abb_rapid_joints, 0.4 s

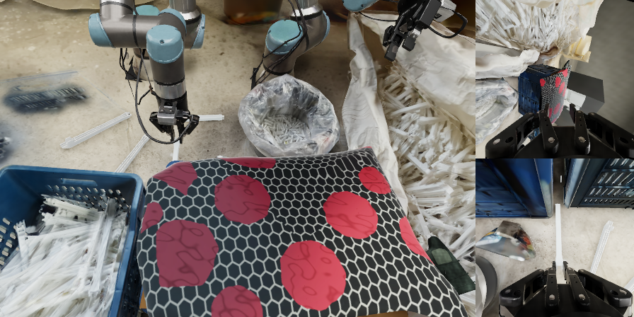R joints 99 -93 127 -129 -91 -175, 406 -45 115, 10 0 -99, 6 -100 0, 18. L joints 139 -114 129 -151 -149 -249, 318 462 423, 89 -29 -36, 42 22 88, 49. Camera 924 147 842, -55 -1 -84, -11 99 6
T_ROB_R: MoveAbsJ [98.6,-93.4,126.8,-129.4,-90.6,-174.7], vmax, fine, tool0;
T_ROB_R: g_MoveTo 18.3;
T_ROB_L: MoveAbsJ [138.8,-113.7,129.0,-150.7,-149.0,-249.4], vmax, fine, tool0;
T_ROB_L: g_MoveTo 48.9;

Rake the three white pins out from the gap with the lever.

T_ROB_R: MoveAbsJ [99.3,-97.4,130.2,-129.1,-90.6,-173.9], vmax, fine, tool0;
T_ROB_R: g_MoveTo 0.0;
T_ROB_L: g_MoveTo 48.6;
